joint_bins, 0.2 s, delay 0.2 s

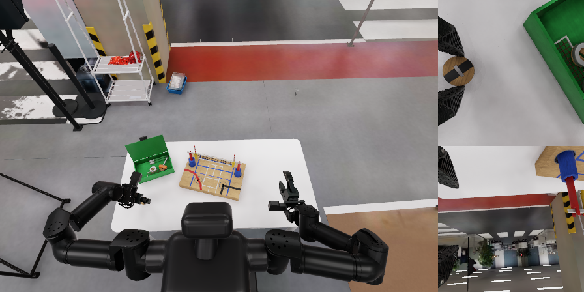R joints -75 -101 119 -135 6 28 -31, 428 -385 207, 96 9 -26, 27 -6 96, 80. L joints -53 83 -72 -107 99 53 21, 361 397 34, 23 -6 -97, -22 -97 0, 43. Camera -108 -42 1327, 55 -1 -84, -2 -100 -1

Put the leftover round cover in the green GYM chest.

128 128 128 128 128 128 128 215 115 111 129 151 115 143 116 0
